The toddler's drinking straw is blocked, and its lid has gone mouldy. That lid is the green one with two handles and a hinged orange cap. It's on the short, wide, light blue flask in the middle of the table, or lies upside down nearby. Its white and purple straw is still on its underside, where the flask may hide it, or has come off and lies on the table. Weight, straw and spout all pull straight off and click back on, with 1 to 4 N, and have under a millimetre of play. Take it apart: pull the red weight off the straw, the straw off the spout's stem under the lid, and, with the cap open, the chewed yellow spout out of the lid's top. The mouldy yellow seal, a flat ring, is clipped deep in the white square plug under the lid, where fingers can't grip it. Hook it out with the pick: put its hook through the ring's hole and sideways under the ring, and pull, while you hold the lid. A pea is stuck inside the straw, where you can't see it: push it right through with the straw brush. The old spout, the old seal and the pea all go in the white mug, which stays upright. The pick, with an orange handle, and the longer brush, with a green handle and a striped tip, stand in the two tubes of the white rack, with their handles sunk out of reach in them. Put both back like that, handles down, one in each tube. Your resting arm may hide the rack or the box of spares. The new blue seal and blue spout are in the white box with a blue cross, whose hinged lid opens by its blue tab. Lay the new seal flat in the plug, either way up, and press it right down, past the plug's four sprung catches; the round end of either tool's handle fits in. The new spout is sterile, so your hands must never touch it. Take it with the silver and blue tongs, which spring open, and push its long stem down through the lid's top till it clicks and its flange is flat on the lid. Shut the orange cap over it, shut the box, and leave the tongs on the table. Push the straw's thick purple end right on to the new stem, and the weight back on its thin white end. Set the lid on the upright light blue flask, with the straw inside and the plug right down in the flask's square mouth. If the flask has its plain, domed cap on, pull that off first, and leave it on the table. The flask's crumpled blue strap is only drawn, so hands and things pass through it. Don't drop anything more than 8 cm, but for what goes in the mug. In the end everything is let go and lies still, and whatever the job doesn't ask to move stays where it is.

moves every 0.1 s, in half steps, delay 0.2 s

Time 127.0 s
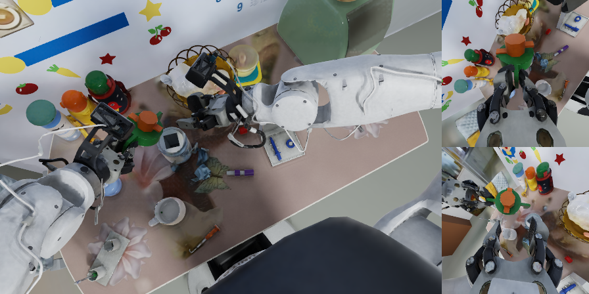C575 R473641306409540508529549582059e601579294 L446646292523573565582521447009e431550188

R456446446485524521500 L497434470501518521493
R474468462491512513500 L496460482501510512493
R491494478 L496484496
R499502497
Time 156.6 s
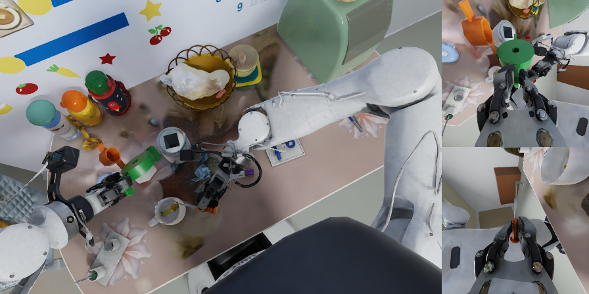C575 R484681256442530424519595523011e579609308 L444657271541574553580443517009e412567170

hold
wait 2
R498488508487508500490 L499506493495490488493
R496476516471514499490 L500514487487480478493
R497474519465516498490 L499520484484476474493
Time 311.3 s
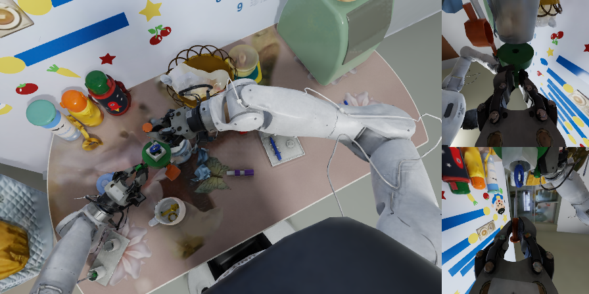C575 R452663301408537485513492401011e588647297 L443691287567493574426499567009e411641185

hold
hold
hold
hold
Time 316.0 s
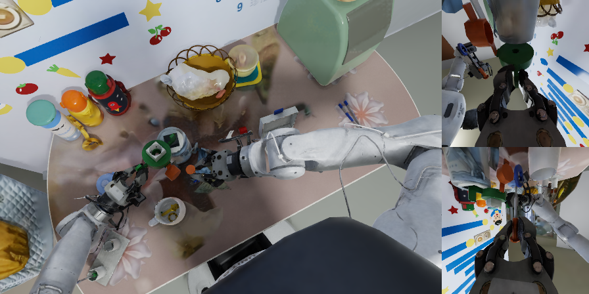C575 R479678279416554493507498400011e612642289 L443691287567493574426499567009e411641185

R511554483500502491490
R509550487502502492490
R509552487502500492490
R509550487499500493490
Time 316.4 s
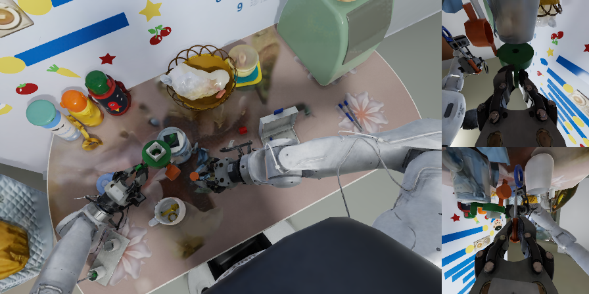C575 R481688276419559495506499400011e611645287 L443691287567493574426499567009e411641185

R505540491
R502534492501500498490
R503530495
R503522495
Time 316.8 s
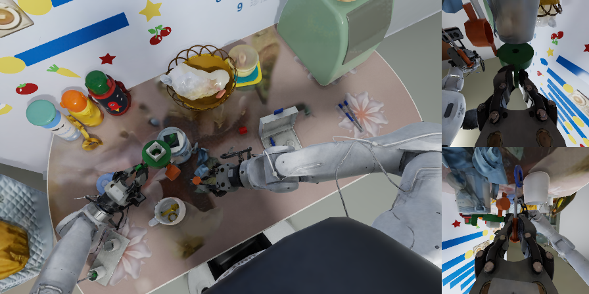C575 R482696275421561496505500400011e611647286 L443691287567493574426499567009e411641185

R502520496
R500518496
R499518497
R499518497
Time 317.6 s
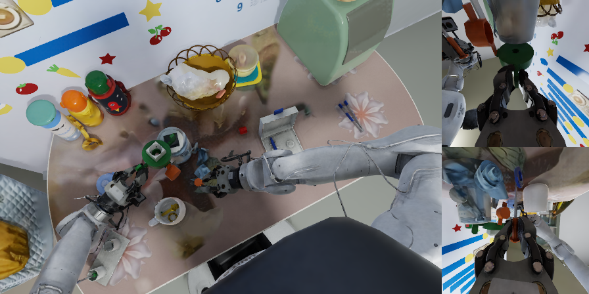C575 R483703275422562496505500400011e610649285 L443691287567493574426499567009e411641185

hold
hold
hold
hold
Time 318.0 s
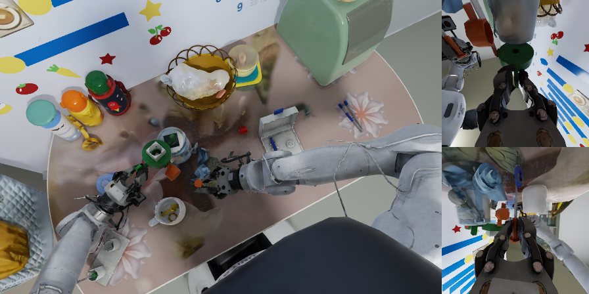C575 R483704274422562496505500400011e610648286 L443691287567493574426499567009e411641185

hold
hold
hold
hold
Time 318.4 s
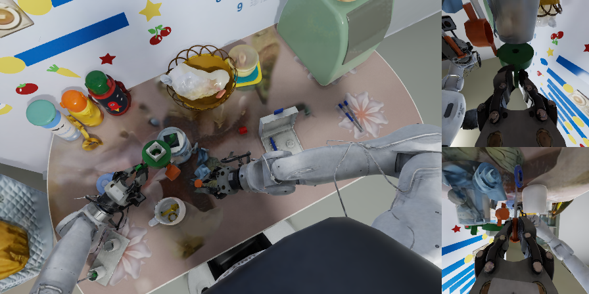C575 R483704274422562496506500400011e610648286 L443691287567493574426499567009e411641185

hold
hold
hold
hold
hold
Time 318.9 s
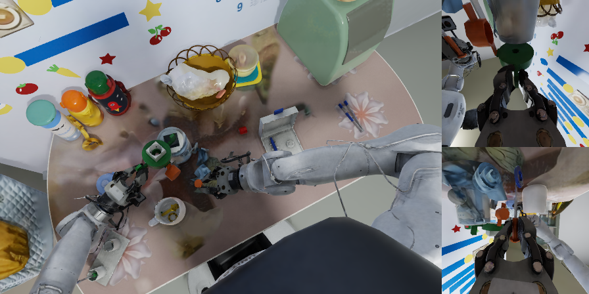C575 R483704274422562496506500400011e610648286 L443691287567493574426499567009e411641185

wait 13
R500508500
R500516500
R499518497
R499518493
R499516493
R500516491
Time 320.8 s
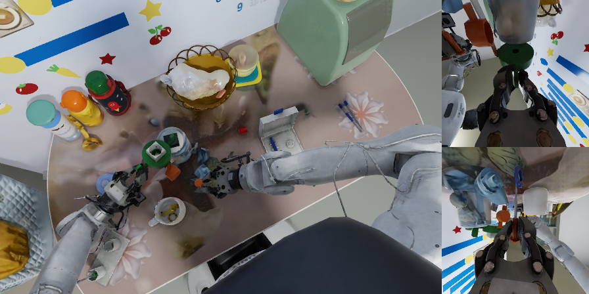C575 R483706275421562496505501400011e610649286 L443691287567493574426499567009e411641185

R501514489
R502512487
R501510485
R502508483
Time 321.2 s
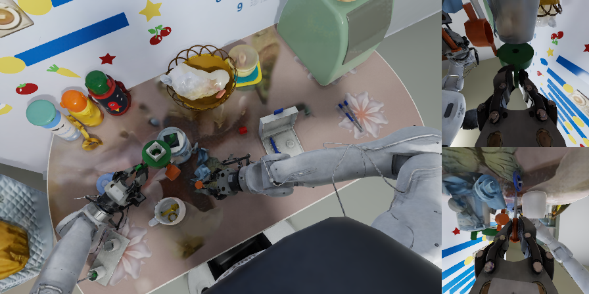C575 R483709273422562496505501400011e609650285 L443691287567493574426499567009e411641185

R500504487
R499500493
R498500495
R498500495
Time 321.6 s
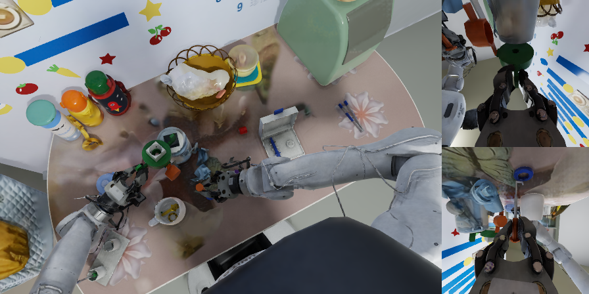C575 R483710272422562496505500400011e609650285 L443691287567493574426499567009e411641185

R498500495
R500500496
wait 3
R501474498
R500448500503498499490
R500446509511494501490
R503460513517488502490
R508484515521482502490
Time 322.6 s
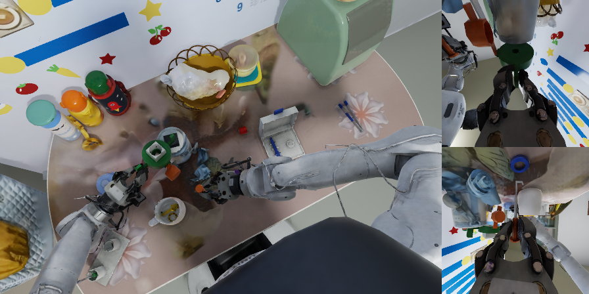C575 R483704271422563495507501400011e610649286 L443691287567493574426499567009e411641185

R509496518526478502490
R512506520529476501490
R512508522529474501490
R513510522530476499490
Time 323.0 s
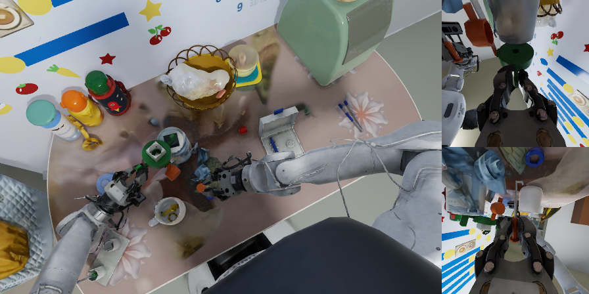C575 R485701273422562494521518404011e611645287 L443691287567493574426499567009e411641185

R513510522530476499490
R513510518527474500490
R512510522528476498490
R513510522530476499490
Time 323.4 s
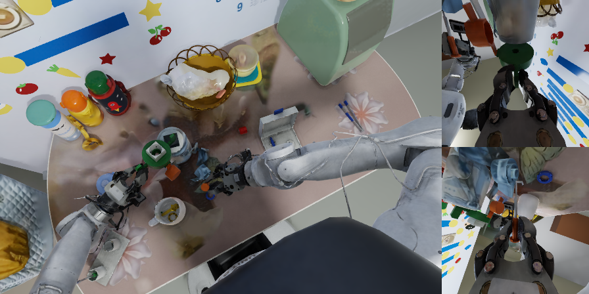C575 R487703276423563492539537415011e612642288 L443691287567493574426499567009e411641185

R512508520530474499490
R514510521528474498490
R512508522528474498490
R512508522526474497490
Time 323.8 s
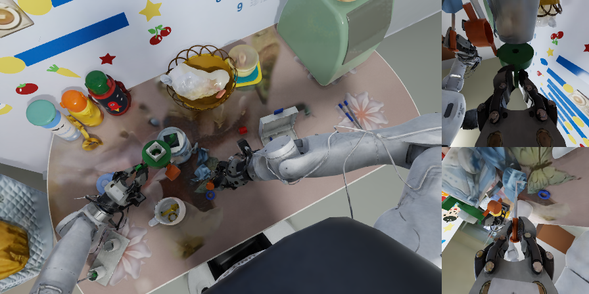C575 R490705279425565490554552434011e613640289 L443691287567493574426499567009e411641185

R512508520526474497490
R512508522528474498490
R512510520526474497490
R514508521526474497490
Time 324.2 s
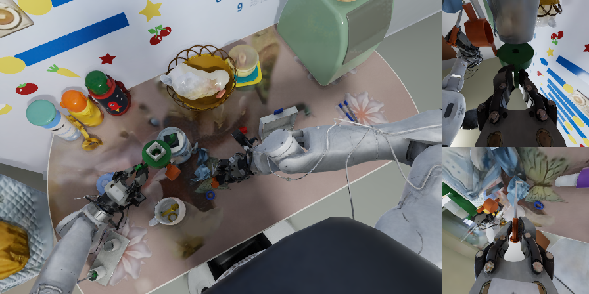C575 R492706282428568489566562457011e613638290 L443691287567493574426499567009e411641185

R513508522526472497490
R512508522526472497490
R512508522526472497490
R512508517522474496490
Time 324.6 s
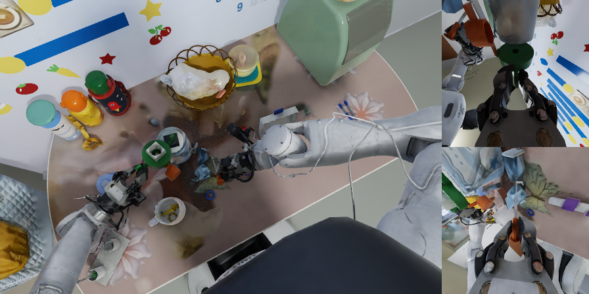C575 R495708285431572487573567484011e612636292 L443691287567493574426499567009e411641185

R510506516520478497490
R504504513516482499490
R504504513514482498490
R507504513517480497490
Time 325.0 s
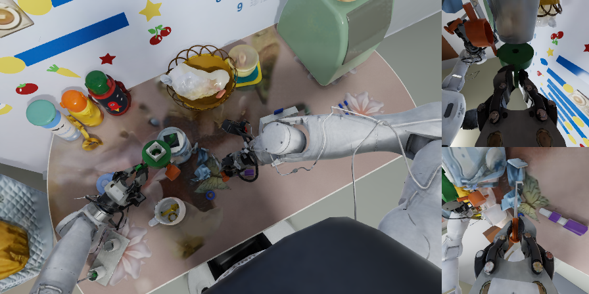C575 R497710288435575486575566508011e611634293 L443691287567493574426499567009e411641185

R506504514516482499490
R503502508509490500490
R499500506
hold
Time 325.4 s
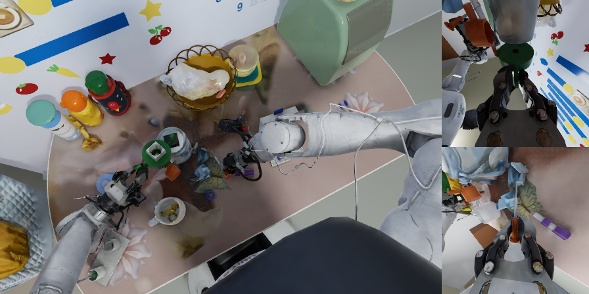C575 R498711289438577486573563524011e610633294 L443691287567493574426499567009e411641185

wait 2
R505504507510488498490
R512508513519474498490
R512508517521470497490
R511508519521470497490
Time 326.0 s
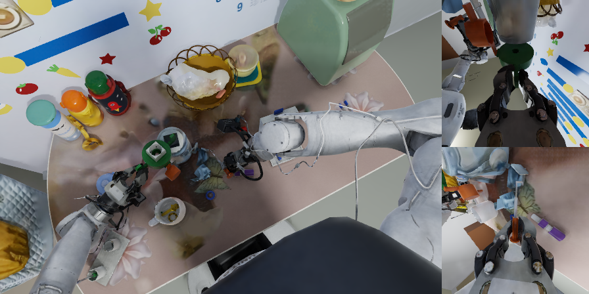C575 R499712290440578486572561533011e610633295 L443691287567493574426499567009e411641185

R510506516523470498490
R512506517523470498490
R511506514521468499490
R510508516521468499490
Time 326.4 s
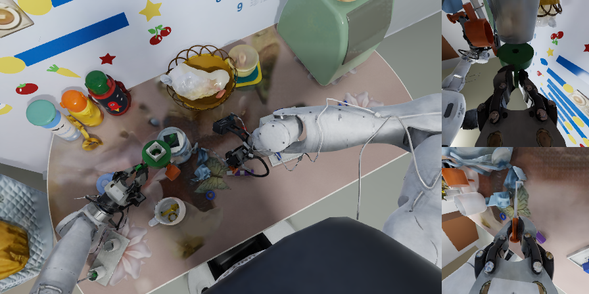C575 R501713293444582486562553558011e608631296 L443691287567493574426499567009e411641185

R512510517521470499490
R512508517521470499490
R512508517521468499490
R510508516521468499490
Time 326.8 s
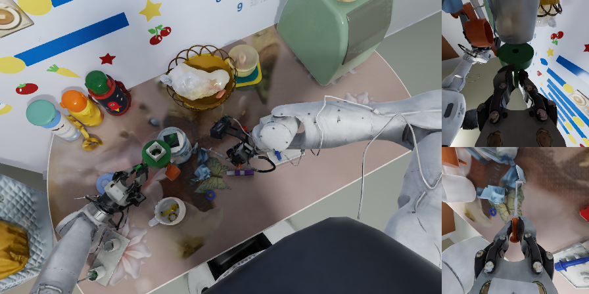C575 R504715296448584486546542578011e607629297 L443691287567493574426499567009e411641185

R512508515521468499490
R512508515520468501490
R512508517520468501490
R512508517520468501490
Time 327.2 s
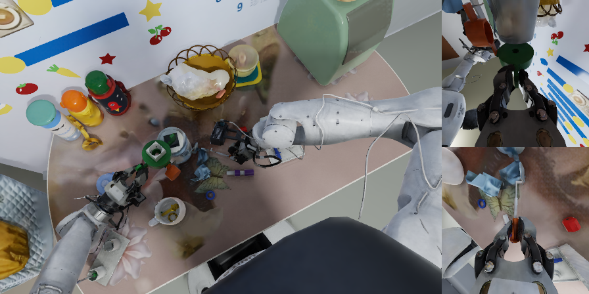C575 R506717299451586486525529592011e607628298 L443691287567493574426499567009e411641185

R512508515519468503490
R512508515519468503490
R513510518519470503490
R512510517519470503490
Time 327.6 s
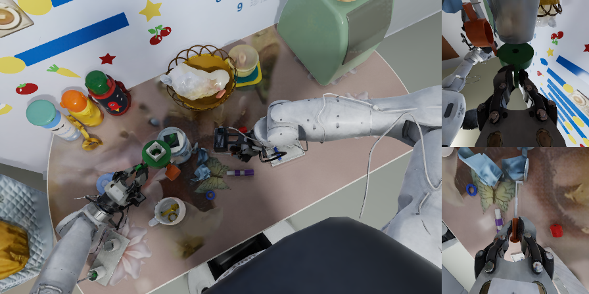C575 R508719302453587487501515599011e606627298 L443691287567493574426499567009e411641185

R511518514515476501490
R508522511511482501490
R504518504506490501490
R504518500
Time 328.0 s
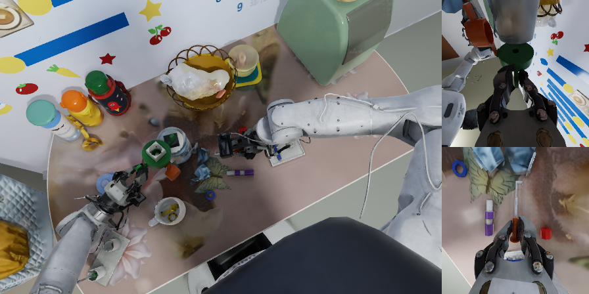C575 R510721305454588489481503598011e606627298 L443691287567493574426499567009e411641185

R503518499
R503518499500498500490
R501516498
R502512496
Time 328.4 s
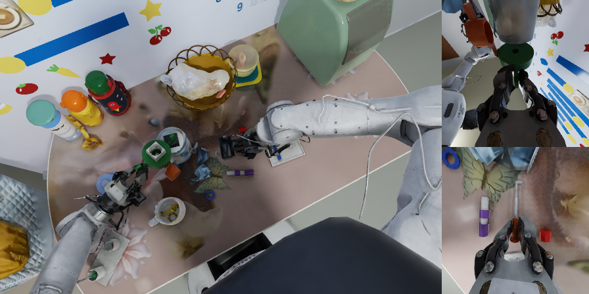C575 R511724305454588489478500598011e606628298 L443691287567493574426499567009e411641185

R502512496
R501514498
R501512498
R501506498500500500518
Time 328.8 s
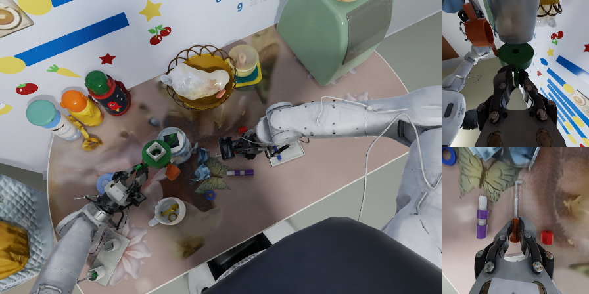C575 R511727305454588489477500597011e605628299 L443691287567493574426499567009e411641185

R501502498500500500518
R499502497500500500515
hold
hold
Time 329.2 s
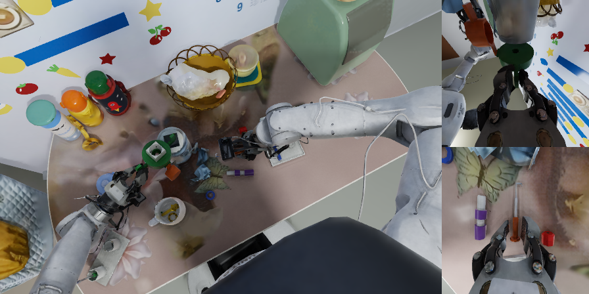C575 R511728305454588489478500597026e605629299 L443691287567493574426499567009e411641185

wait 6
R497474496501496498500
R496450494501494498500
R482446486506486496515
R475458478511478492515
